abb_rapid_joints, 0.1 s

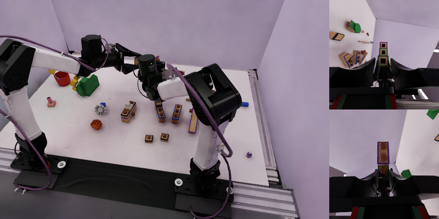R joints 45 92 51 29 35 103, 397 -20 231, 97 15 -17, -19 8 -98, 31. L joints -24 99 61 27 28 -90, 415 14 229, 63 -75 -19, 18 -9 98, 49. Camera -346 -219 727, 70 11 -71, 15 -99 0
T_ROB_R: MoveAbsJ [44.5,92.1,51.5,28.7,34.6,102.7], vmax, fine, tool0;
T_ROB_R: g_MoveTo 31.0;
T_ROB_L: MoveAbsJ [-23.5,99.5,60.5,27.0,28.0,-89.8], vmax, fine, tool0;
T_ROB_L: g_MoveTo 49.0;

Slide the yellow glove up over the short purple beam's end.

T_ROB_R: MoveAbsJ [44.5,92.0,51.4,28.4,34.7,102.8], vmax, fine, tool0;
T_ROB_R: g_MoveTo 19.7;
T_ROB_L: MoveAbsJ [-21.7,95.3,56.9,26.1,29.5,-88.9], vmax, fine, tool0;
T_ROB_L: g_MoveTo 49.4;
